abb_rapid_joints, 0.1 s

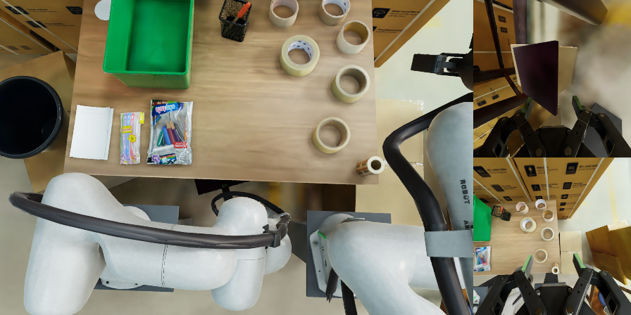R joints -3 -63 -8 -160 -4 126 -4, 349 -368 393, 48 0 -88, -2 -100 -1, 85. L joints -94 89 6 -102 80 146 -103, 135 36 -382, 65 21 -73, -69 -23 -69, 85. Camera 70 -4 957, 16 1 -99, 4 -100 0
T_ROB_R: MoveAbsJ [-3.1,-62.6,-8.3,-159.8,-3.6,125.7,-4.5], vmax, fine, tool0;
T_ROB_R: g_MoveTo 85.1;
T_ROB_L: MoveAbsJ [-94.3,89.0,6.4,-102.4,80.4,145.7,-103.1], vmax, fine, tool0;
T_ROB_L: g_MoveTo 84.9;

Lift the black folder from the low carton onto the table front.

T_ROB_L: MoveAbsJ [-94.3,89.7,5.9,-101.1,79.1,143.6,-101.5], vmax, fine, tool0;
T_ROB_L: g_MoveTo 85.3;
